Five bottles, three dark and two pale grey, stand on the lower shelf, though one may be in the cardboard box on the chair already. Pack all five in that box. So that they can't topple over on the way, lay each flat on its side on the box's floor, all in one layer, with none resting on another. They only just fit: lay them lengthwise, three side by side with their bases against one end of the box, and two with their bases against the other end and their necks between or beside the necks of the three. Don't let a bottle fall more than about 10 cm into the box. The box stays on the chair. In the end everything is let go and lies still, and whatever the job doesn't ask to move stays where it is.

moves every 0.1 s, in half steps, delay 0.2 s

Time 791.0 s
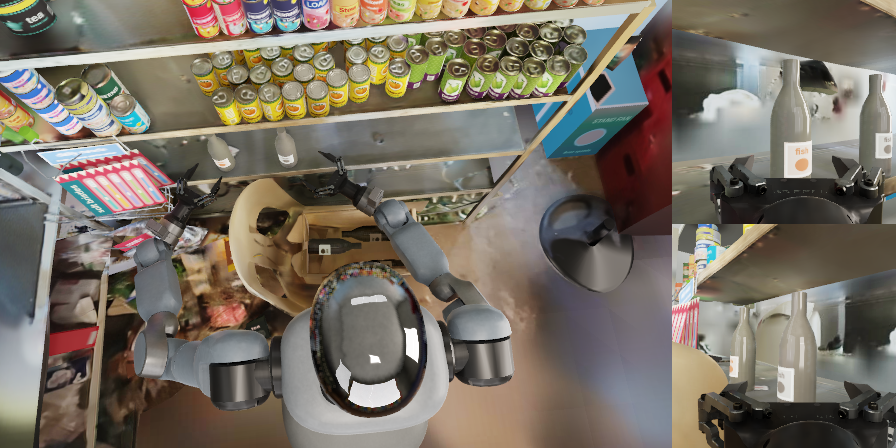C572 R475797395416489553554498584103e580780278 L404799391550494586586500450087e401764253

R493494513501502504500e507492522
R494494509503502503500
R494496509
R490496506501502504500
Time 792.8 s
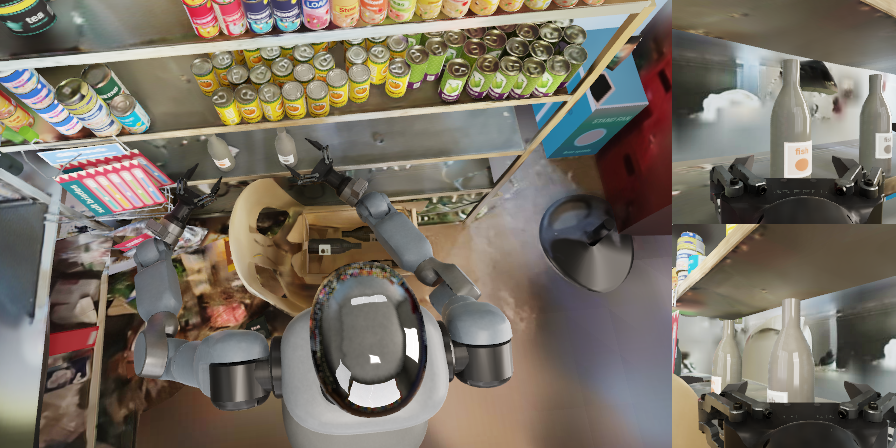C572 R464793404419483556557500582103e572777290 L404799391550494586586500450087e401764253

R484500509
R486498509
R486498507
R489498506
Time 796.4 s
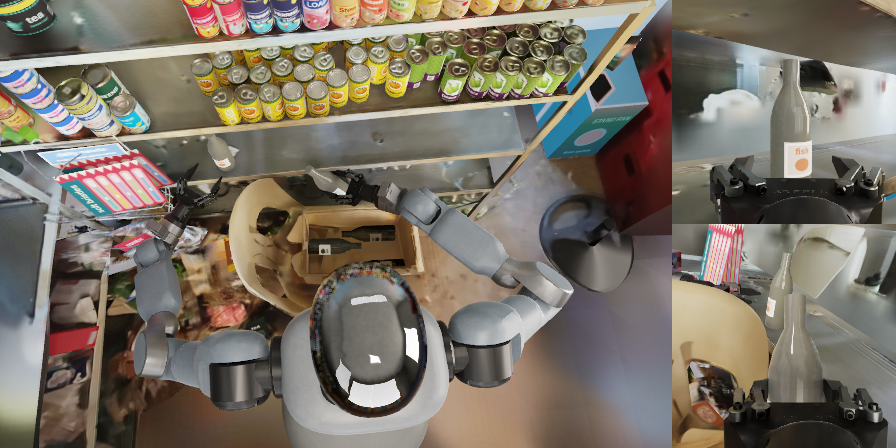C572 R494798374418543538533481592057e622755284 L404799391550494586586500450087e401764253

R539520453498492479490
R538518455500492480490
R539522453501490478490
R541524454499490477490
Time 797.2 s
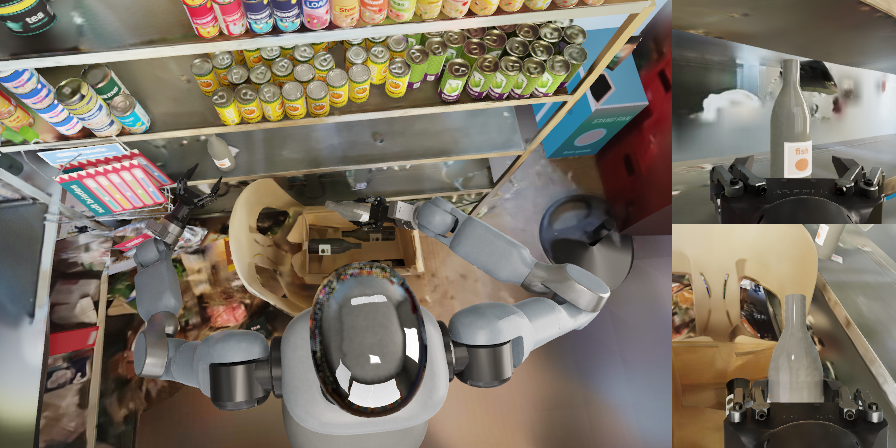C572 R512811356433569527516477596057e633743281 L404799391550494586586500450087e401764253

R517506479500496490490
R516506481500496490490
R511502486500496492490
R508500490501496494490
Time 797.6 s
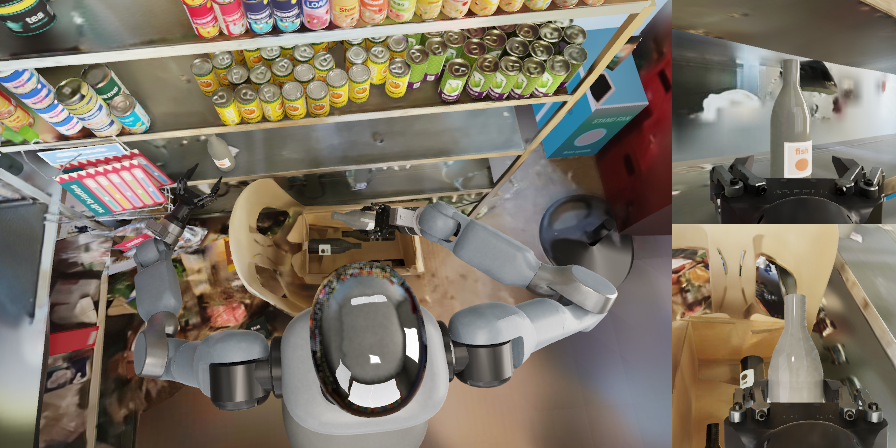C572 R516814352437574525513478597057e634741280 L404799391550494586586500450087e401764253

R508500493
R506498493501498496490
R504498493
R501496494500498498490
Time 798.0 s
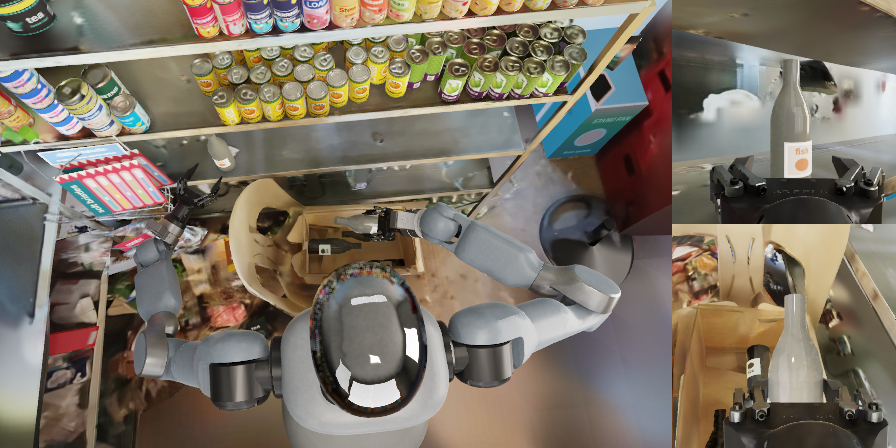C572 R518816349440577524510478597057e635740280 L404799391550494586586500450087e401764253

R503498497503498497490
R503500495
R501496496502498498490
R500494500e503490507
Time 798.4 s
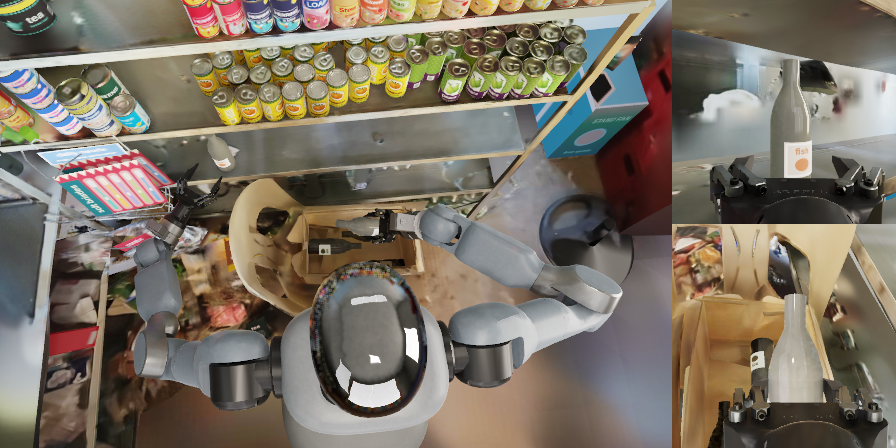C572 R519817348442578523509478597057e636739280 L404799391550494586586500450087e401764253

R498494502e503492507
R497490505
R497490505
R495492503
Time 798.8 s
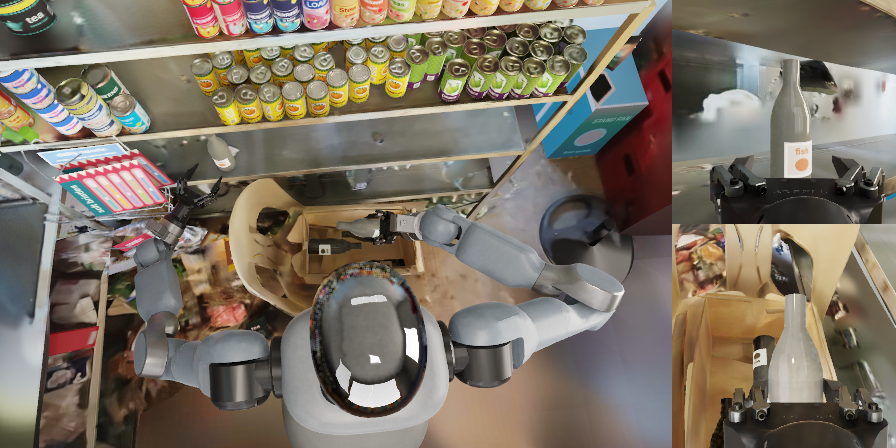C572 R520817348442578523508477597057e636738280 L404799391550494586586500450087e401764253

R495492503
R495492503
R497492503
R497492503
R497494503
R497494503
R497494503
R497494503
R497494503
R498496502
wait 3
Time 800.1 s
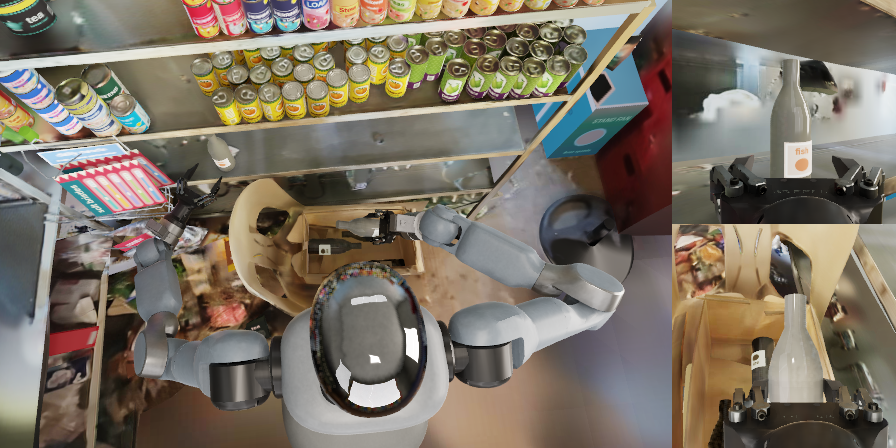C572 R519816348442578523508477597057e636739281 L404799391550494586586500450087e401764253

R502510500498498498490 L503500505
R504522499495498495490 L504500509
R504532499493500492490 L508500512
R505534497493500492490 L508500512
R503532497495498493490 L508502510
R505532497495498493490 L508502510
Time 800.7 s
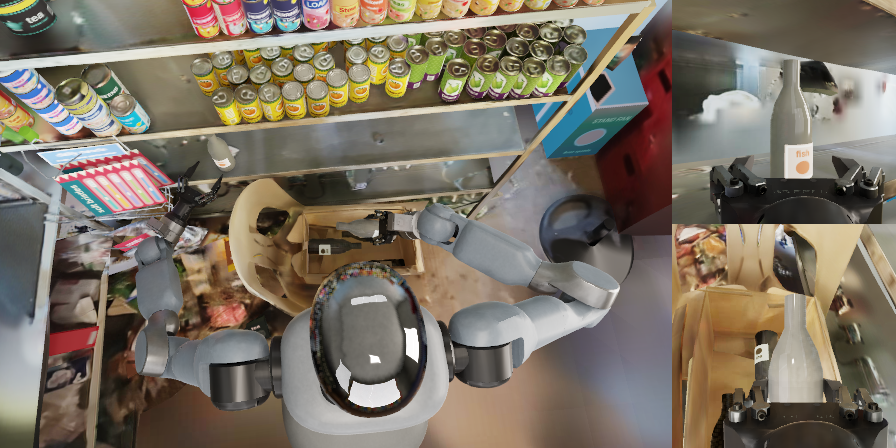C572 R520821348445581521507480598057e634740282 L405798393550494586586501450087e401764254

R505532497493498492490 L508502512
R504524499495500495490 L506500510e512510509
R504524499497500495490 L505500507e515510507
R505528497495498493490 L504498509
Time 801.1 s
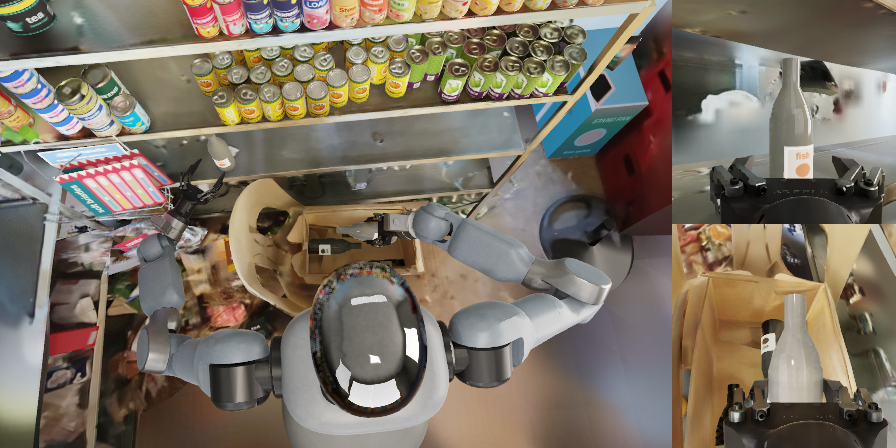C572 R520827347449584517504483598057e632742285 L407799395550494586586501449087e402765256

R505532495493498492490 L504500511
R504532499495500493490 L506500511
R507534497493500492490 L506500511
R505534495493498492490 L508502510
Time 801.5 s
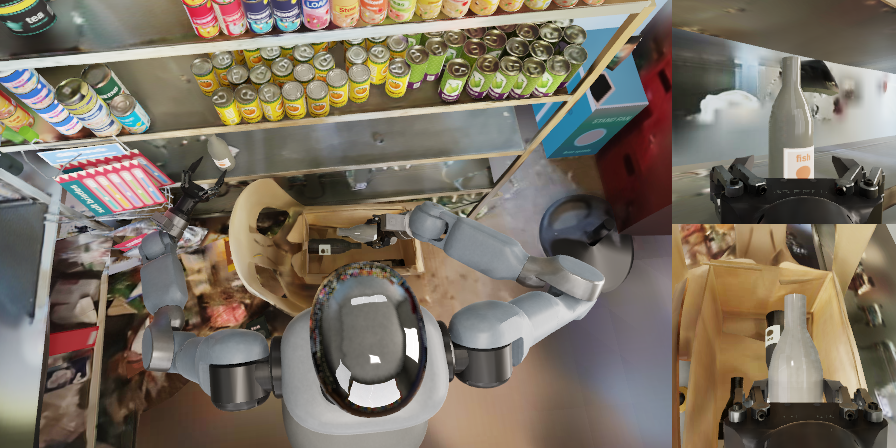C572 R521833347453587514503486599057e630744287 L408798397550494586586501450087e404766258

R506532499495498493490 L508502512
R504524499495500495490 L507502508
R505524497495500493490 L507502508
R505528497495498493490 L506502510
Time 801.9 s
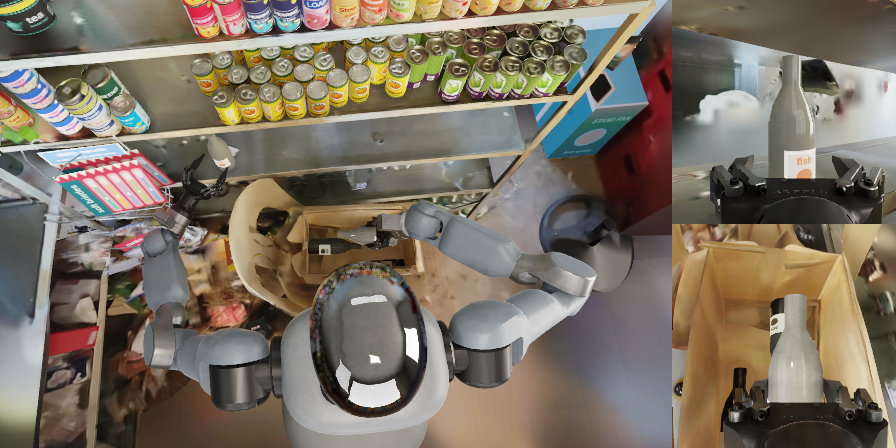C572 R522838346456589511501488599057e627746289 L409798399550494586586501450087e404766259

R505532495493498492490 L510500512
R507534495493500492490 L508502512
R507532497495500493490 L508502510
R507532495493498492490 L508502512
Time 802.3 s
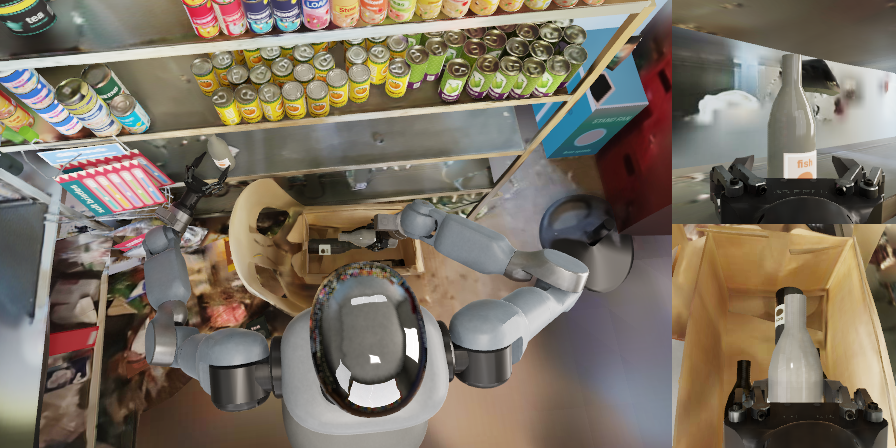C572 R523843346460591508500491600057e625748291 L410798401550494586586501450087e405766260

R507534495493498492490 L508502512e514508511
R504524499495500493490 L505500507e512508509
R507524497495500493490 L501498506500500498494
R507528497497498493490 L501498506500500500494
